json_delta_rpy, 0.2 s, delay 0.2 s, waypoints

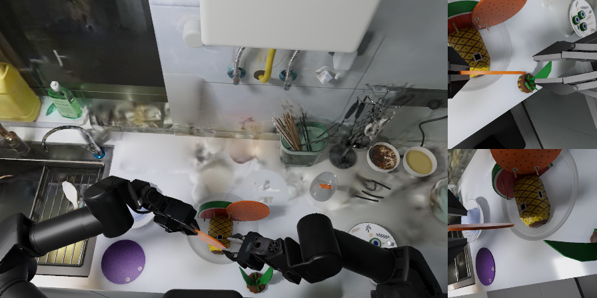R 278 -59 221, 26 58 -77, -92 39 -2, 26. L 323 51 204, -19 -57 -80, -91 41 -7, 4. Camera 52 -26 1252, 45 0 -89, 5 -100 2

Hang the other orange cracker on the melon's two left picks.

{"right": {"position": {"x": -0.3, "y": -0.8, "z": -0.6}, "rotation": {"roll": -0.2, "pitch": -0.2, "yaw": 0.1}, "grip": 0.26}, "left": {"position": {"x": 4.3, "y": 0.3, "z": -3.2}, "rotation": {"roll": 3.1, "pitch": -15.6, "yaw": -7.7}, "grip": 0.00}}
